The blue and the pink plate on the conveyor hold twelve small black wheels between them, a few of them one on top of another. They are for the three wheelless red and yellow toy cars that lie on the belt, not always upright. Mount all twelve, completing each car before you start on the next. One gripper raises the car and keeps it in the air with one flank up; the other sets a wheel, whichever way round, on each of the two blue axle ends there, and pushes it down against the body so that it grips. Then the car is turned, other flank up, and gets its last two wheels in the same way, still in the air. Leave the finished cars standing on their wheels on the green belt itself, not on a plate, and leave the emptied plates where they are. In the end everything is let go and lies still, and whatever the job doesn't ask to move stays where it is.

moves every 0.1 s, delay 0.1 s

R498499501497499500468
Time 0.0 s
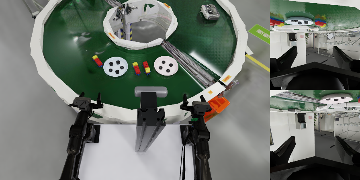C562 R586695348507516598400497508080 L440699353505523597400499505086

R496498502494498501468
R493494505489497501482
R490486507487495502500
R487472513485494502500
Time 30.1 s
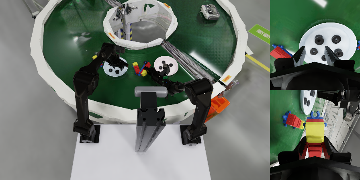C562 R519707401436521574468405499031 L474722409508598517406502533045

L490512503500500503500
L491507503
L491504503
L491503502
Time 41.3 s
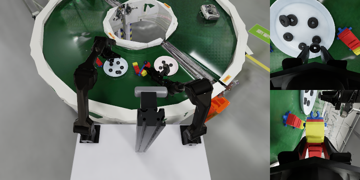C562 R519707401436521574468405499031 L462717425507597523403501525027

L539478474502516492490
L540479476503516491490
L539479477503516491490
L540478477503516491490
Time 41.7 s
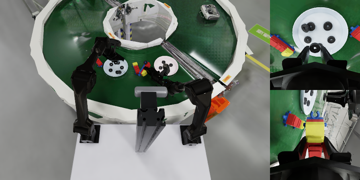C562 R519707401436521574468405499031 L472711415518596522409507542027

L530484485502511493490
L531484484502511492490
L533484481502512491490
L539481476502515490490
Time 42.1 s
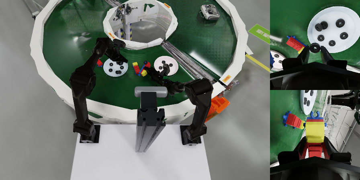C562 R519707401436521574468405499031 L480707409526594520416512553027

L532485483502511492490
L533485483502512492490
L536485481501513491490
L538484479501515490490
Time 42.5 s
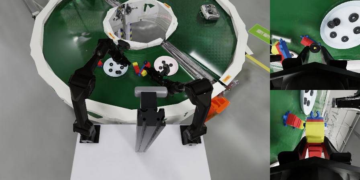C562 R519707401436521574468405499031 L488702404534592519424515564027

L542486479500511491490
L541490481499507493490
L538493483498503495490
L533495486498501495490
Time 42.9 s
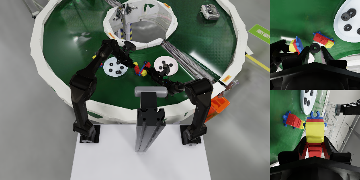C562 R519707401436521574468405499031 L500699397540590516433517572027

L525495491498500496490
L521497496499500496490
L518500498500499496490
L517501500500499496490
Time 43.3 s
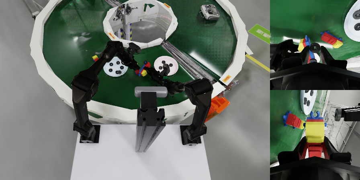C562 R519707401436521574468405499031 L504699395541590515433518572027

L517503501500499497490
L515504499499500497490
L515506499499500497490
L515507500499500497490
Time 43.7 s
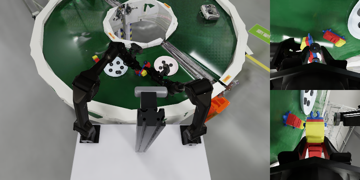C562 R519707401436521574468405499031 L507699395541590516434517573027

L513506500498499497490
L511505500498499497490
L509503500498499497490
L508502501
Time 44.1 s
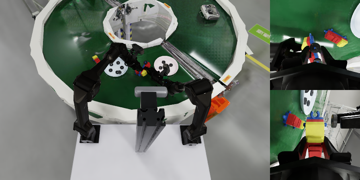C562 R519707401436521574468405499031 L508700394541590516433518572027

L508502500
L508502500
L507501500
L506500500
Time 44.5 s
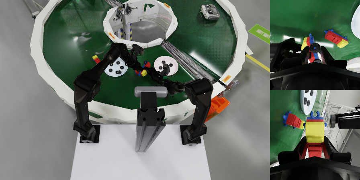C562 R519707401436521574468405499031 L509701394542590515433519572027

L504499500
L502499500
L501498500
hold
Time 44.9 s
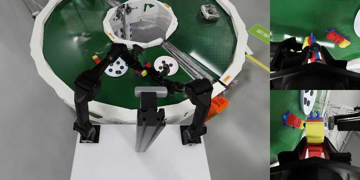C562 R519707401436521574468405499031 L510701394543589515433520572027

hold
L501499500
L502499500
L502500500
L502501500
L501502501
L501503501
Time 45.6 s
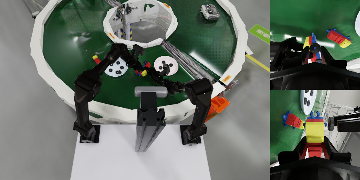C562 R519707401436521574468405499031 L511701394543589515433520572027

L501504500
L501504500
L500505499
L500507498
